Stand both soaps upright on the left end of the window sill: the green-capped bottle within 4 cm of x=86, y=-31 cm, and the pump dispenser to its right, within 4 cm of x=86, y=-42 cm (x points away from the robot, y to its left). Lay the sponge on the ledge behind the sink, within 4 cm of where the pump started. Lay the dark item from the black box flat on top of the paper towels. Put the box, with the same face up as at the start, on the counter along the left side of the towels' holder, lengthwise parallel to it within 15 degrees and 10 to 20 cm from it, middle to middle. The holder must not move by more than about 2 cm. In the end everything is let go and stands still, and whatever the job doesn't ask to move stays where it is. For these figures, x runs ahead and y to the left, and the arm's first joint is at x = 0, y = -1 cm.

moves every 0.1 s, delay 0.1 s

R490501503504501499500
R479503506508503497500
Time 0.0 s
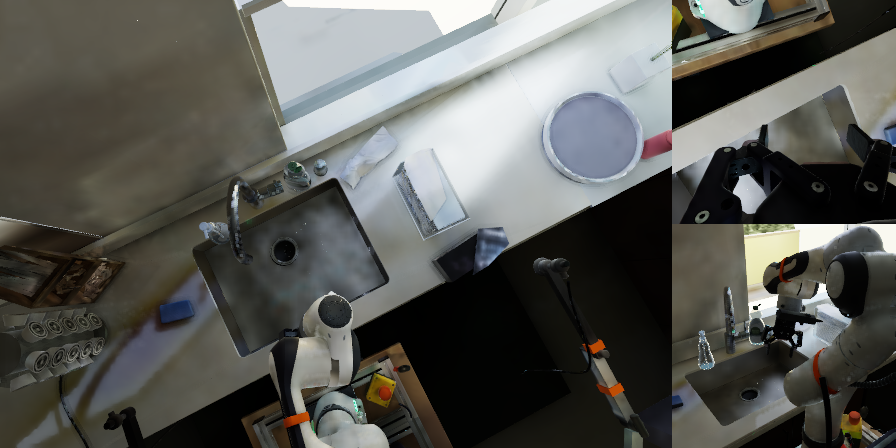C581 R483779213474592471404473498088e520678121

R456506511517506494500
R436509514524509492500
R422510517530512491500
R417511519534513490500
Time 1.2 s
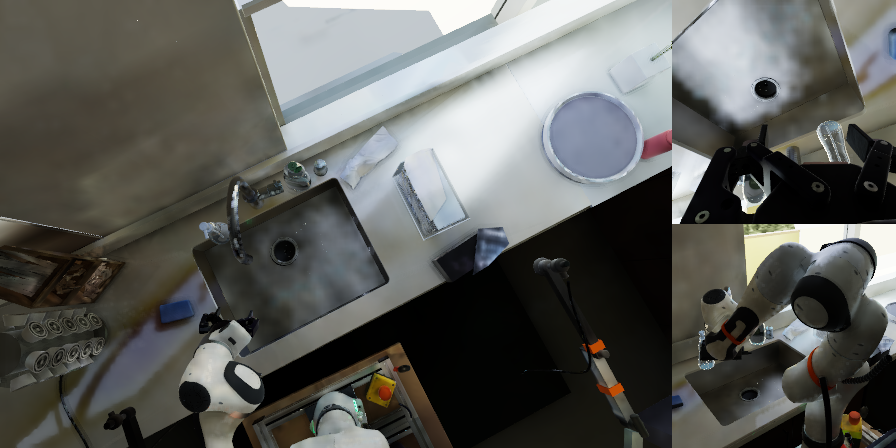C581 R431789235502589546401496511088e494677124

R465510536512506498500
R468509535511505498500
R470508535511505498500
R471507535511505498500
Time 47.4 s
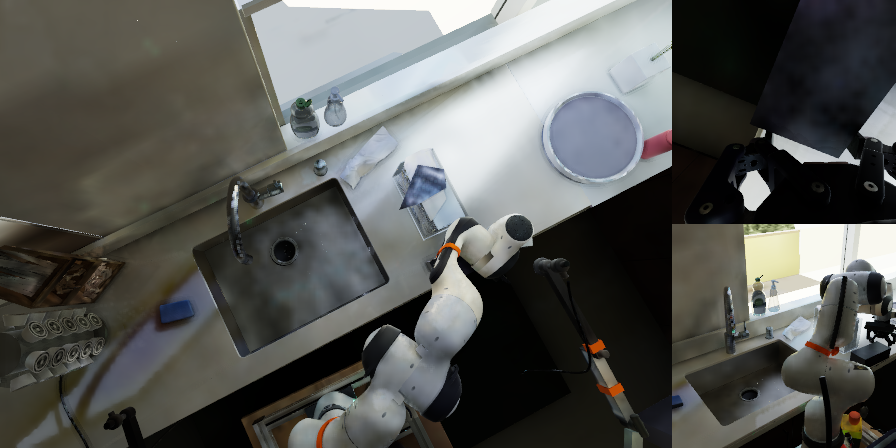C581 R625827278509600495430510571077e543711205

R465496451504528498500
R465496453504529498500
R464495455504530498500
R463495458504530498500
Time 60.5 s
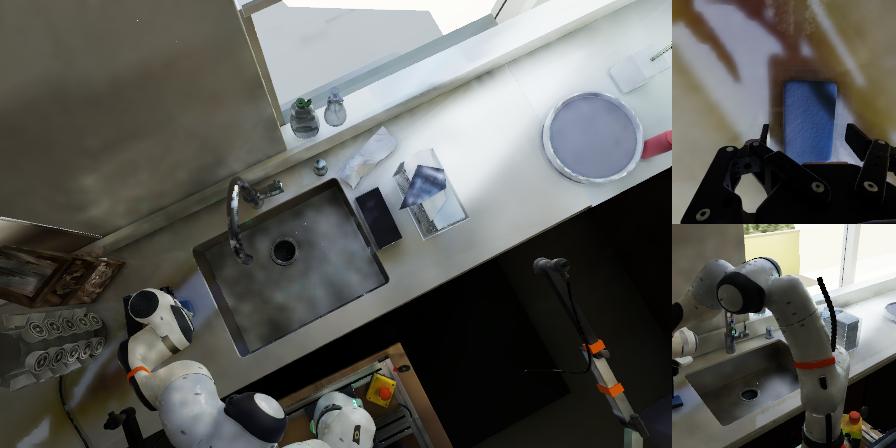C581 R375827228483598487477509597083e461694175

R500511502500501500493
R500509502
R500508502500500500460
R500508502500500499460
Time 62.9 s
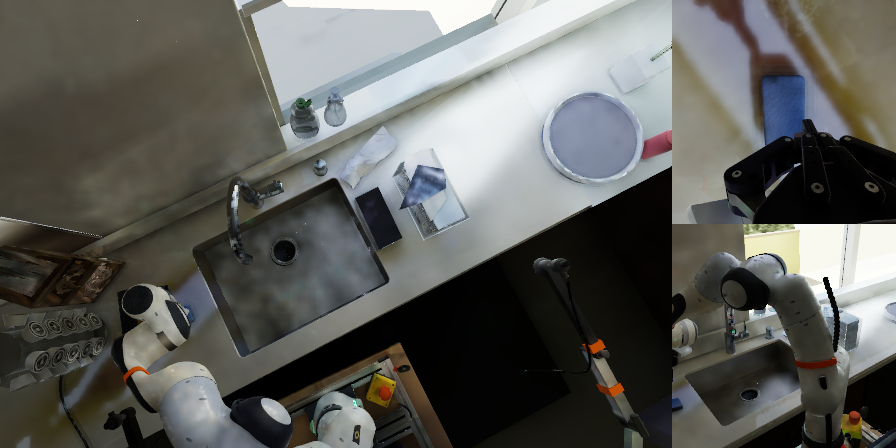C581 R376817232483598488478509597000e464691174

R502503498
R501504499
R500502500
R499501502
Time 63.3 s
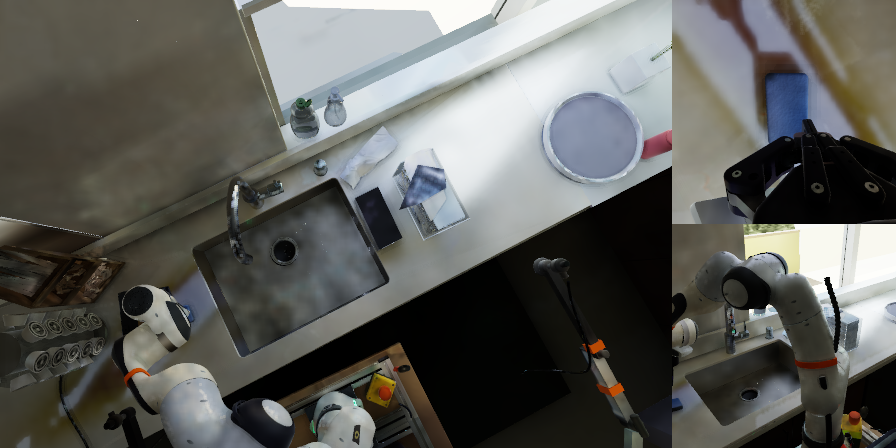C581 R377817231484598487478509597000e464690174

R498500502
R498500502
R498500502
R498500502
R498500502
R501504496502500502540
R504508490505499502540
R507515483506499502540
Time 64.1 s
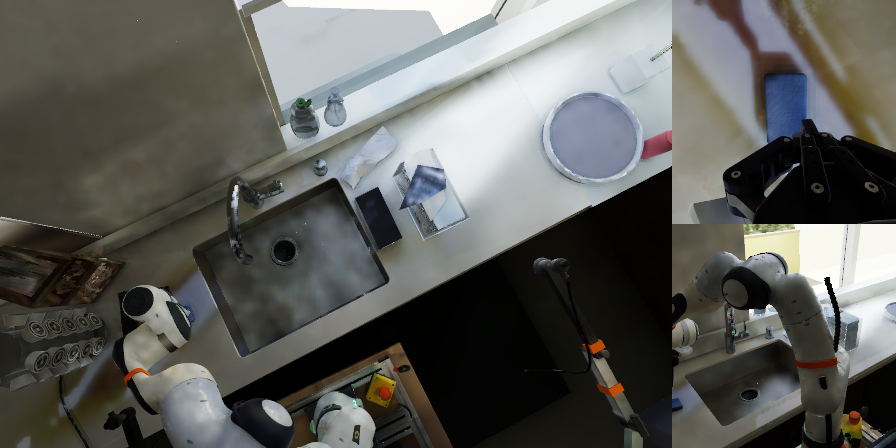C581 R376818231483598489478507597012e464690173

R510519477507499502540
R510518480505499502540
R509516485503500502540
R506508492501500501540
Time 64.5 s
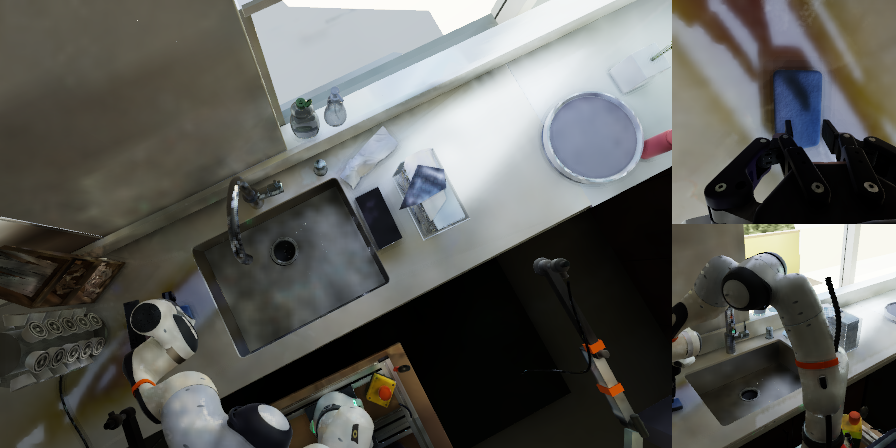C581 R378824226482598495477501597048e464690171

R504502496500500501539
R501499497500500501530
R500498498500500502521
R500498497499500501511
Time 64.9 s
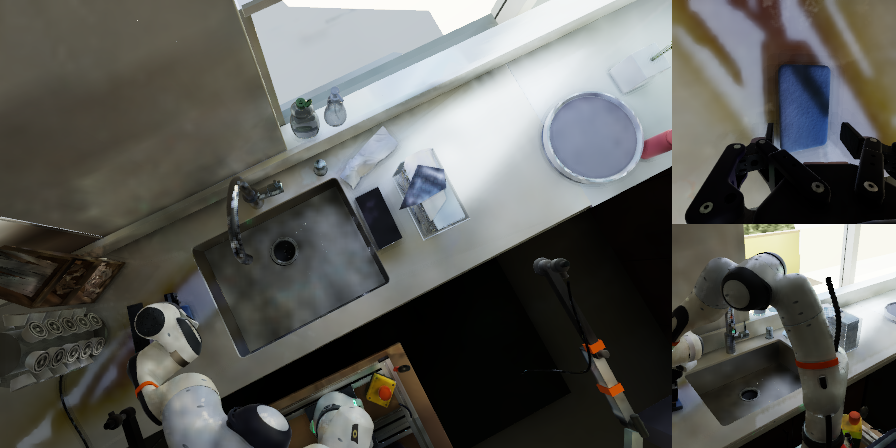C581 R379825226482598496477500597085e464690171

R501498497
R501498497
R501499497
R500499498
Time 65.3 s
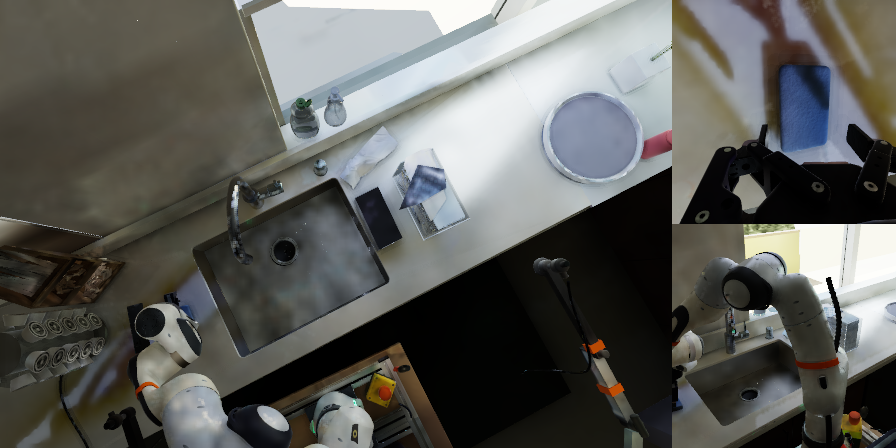C581 R379825225482598496477500597087e464689171

hold
hold
hold
hold
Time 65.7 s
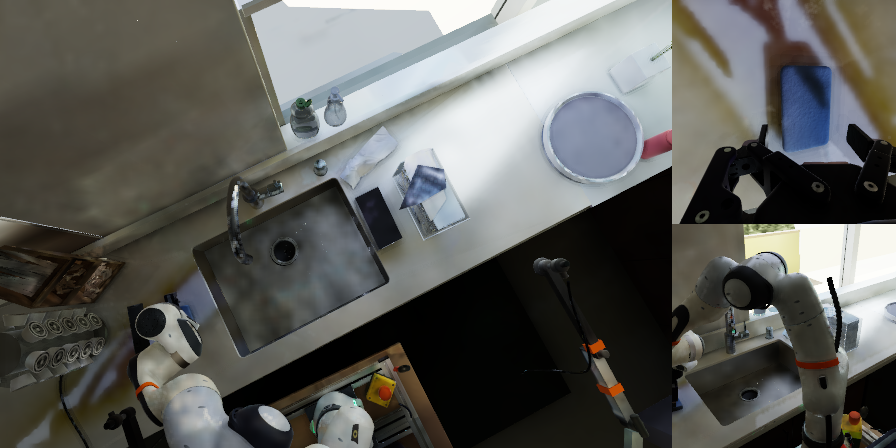C581 R379825225481598495478501598087e464689171

hold
hold
R500507500
R500513500
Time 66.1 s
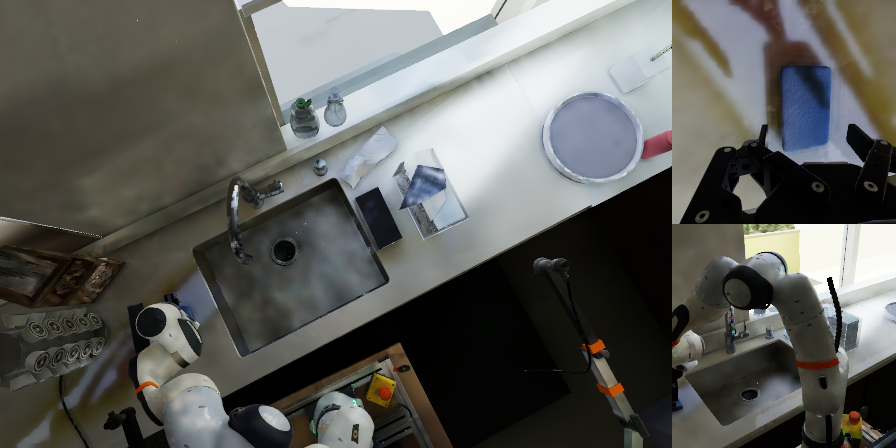C581 R379825225481598495477501597087e464689171

R500517500
R499521501
R498519503501501500488
R497515505502501500488
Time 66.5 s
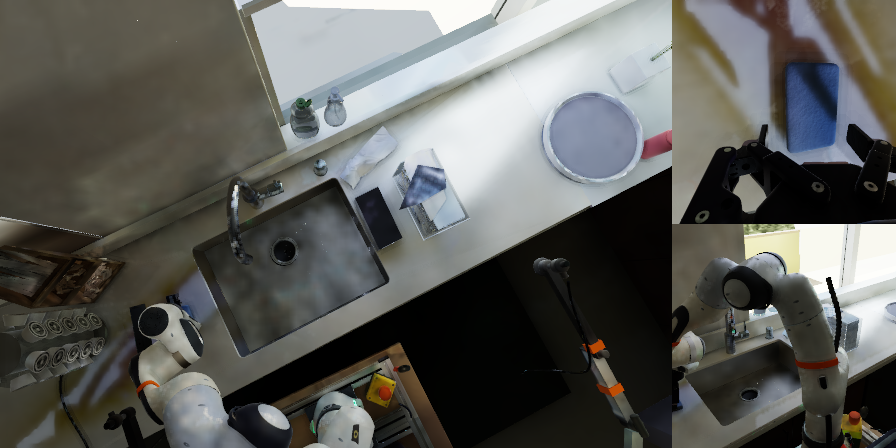C581 R380828224481598493477502597085e464690171

R496512505502501501490
R496509505
R496508505502500501460
R496508505502500500460
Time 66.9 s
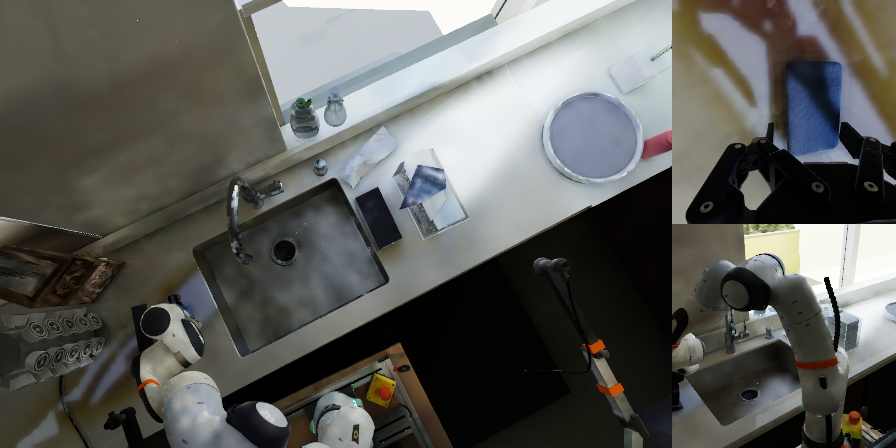C581 R380829224481598494477502597073e463691172

R497507504501500500460
R497506503501500500460
R497504502501500500460
R497503502501500500460
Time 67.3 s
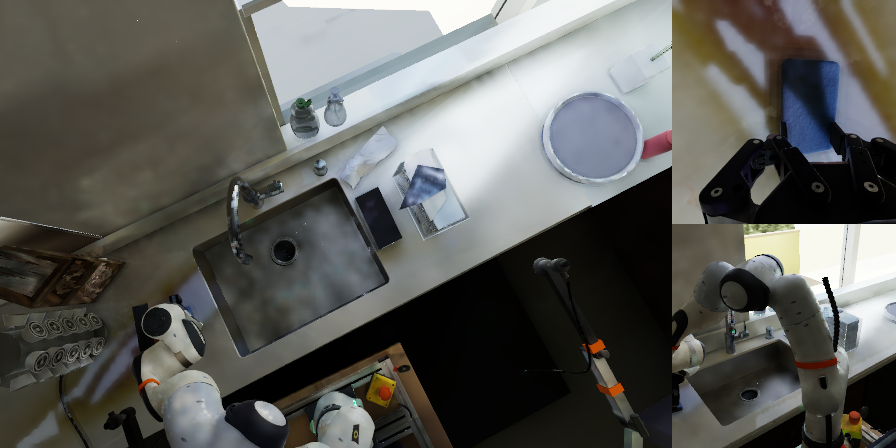C581 R380830224481598495478501597050e462691172

R498494504500500500460
R499484506500500500460
R501473508
R504464508
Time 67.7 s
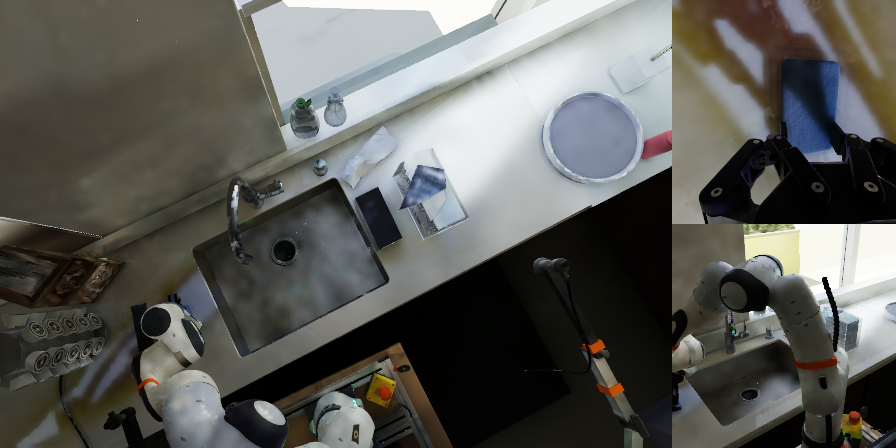C581 R378829226479598496478499598050e463691172

R507462505
R510463502
R511472498498500497490
R511480495498500497490
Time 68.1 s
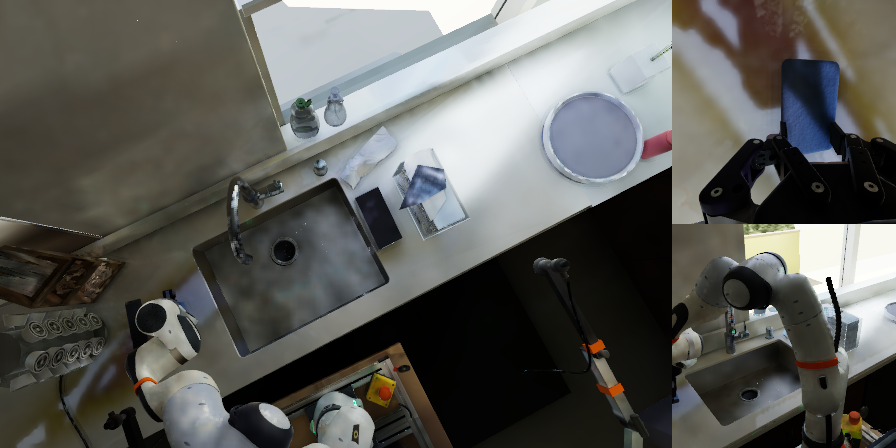C581 R377822229478597496477499597050e465689172

R511487494499501497490
R511490494499501497490
R511490495499501497490
R511490494499501497490
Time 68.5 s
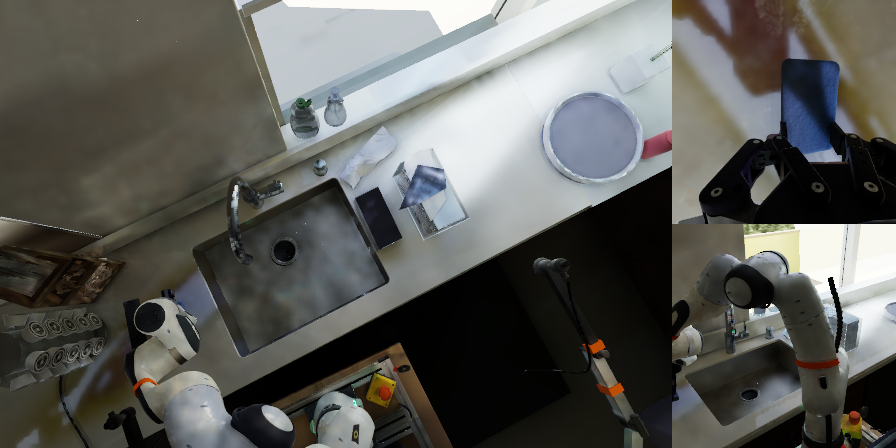C581 R377821229479598496477499597050e466688171

R510490495499501497490
R508492495
R505495495
R503498497
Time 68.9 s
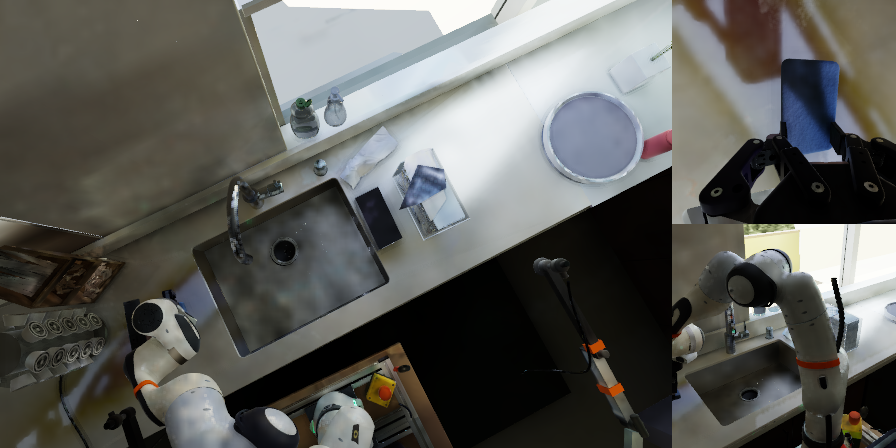C581 R380818228481598495477500597050e467687170

R501501499
R500502500
R499502502
R498502502
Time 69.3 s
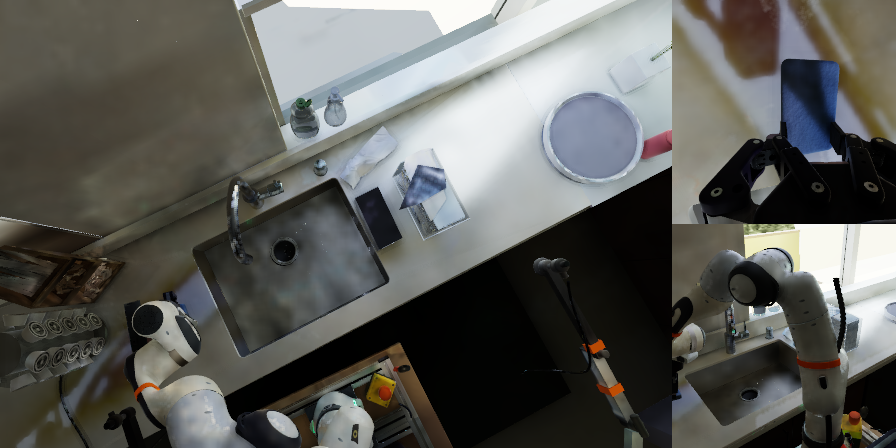C581 R380818227481598495478500597050e468686170

R498501502
R497501502
R497501502
R497501502
R497501502
R497501502
R502500513501498499490
R506500524501497498490
R516499547502494495490
R523498565502491492490
R528497581502488490490
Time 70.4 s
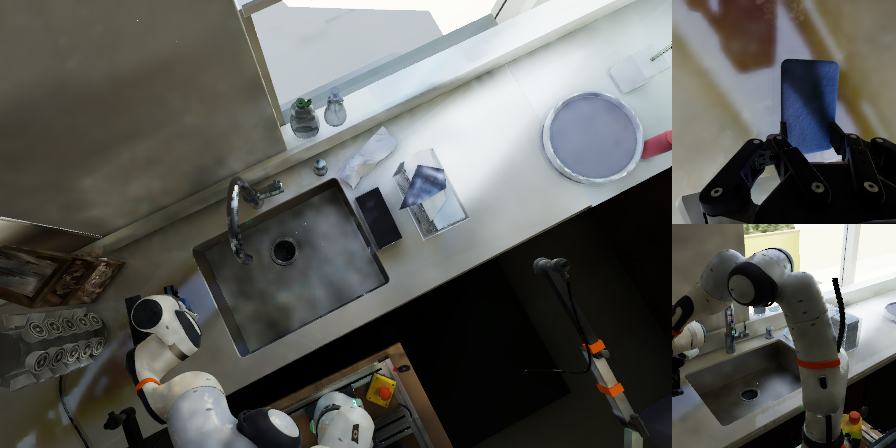C581 R384816237485599498475499597050e468688172

R529497588502486490490
R528498590503485490490
R527500590503485489490
R525503587502485489490
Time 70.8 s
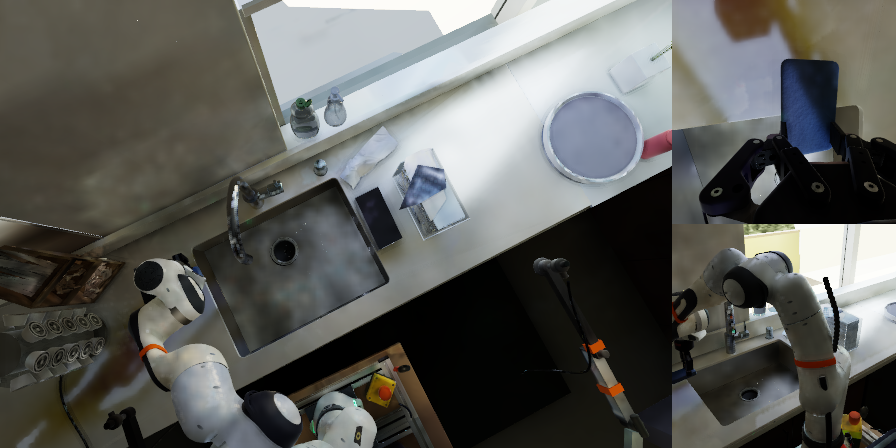C581 R395813263496600501464498593050e466693180

R524505585502486490490
R520513578501488492490
R519521571500490493490
R514529558499492496490
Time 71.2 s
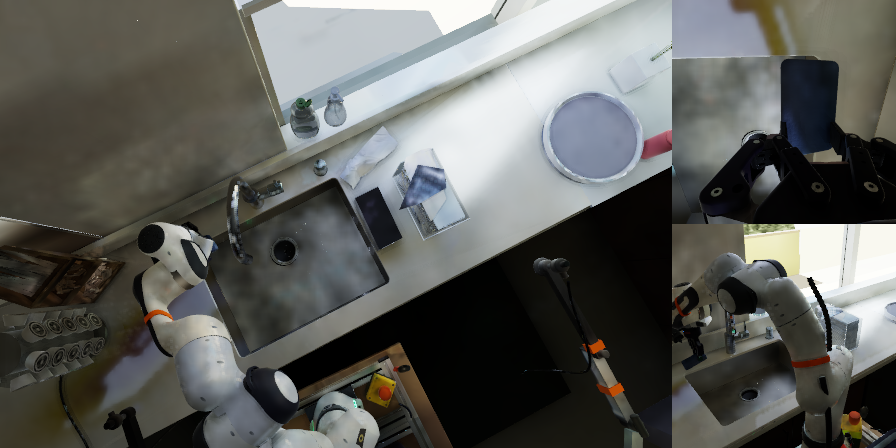C581 R404813286505600504455498589050e462702190

R511534549499493497490
R506533534498495499490
R502530521498496500490
R498525510498496500490
